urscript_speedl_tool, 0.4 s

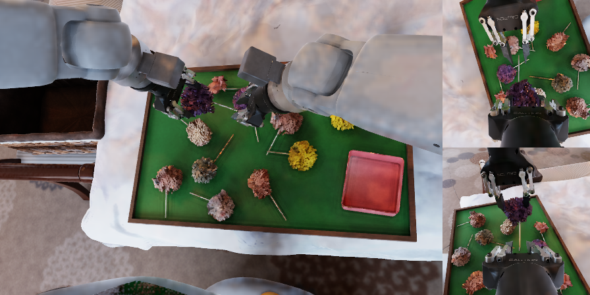R -176 708 313, -60 77 22, 35 0 94, 31. L -258 695 331, 13 99 9, -38 13 -92, 48. Camera 914, -27 91 31, 96 28 0

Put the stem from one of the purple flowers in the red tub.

speedl(in_tool([0.002, 0.002, 0.024, 0.00, 0.00, -0.01]), a=5) # right
rq_move(255) # right
speedl(in_tool([-0.001, 0.000, 0.000, 0.00, 0.00, 0.00]), a=5) # left
rq_move(243) # left
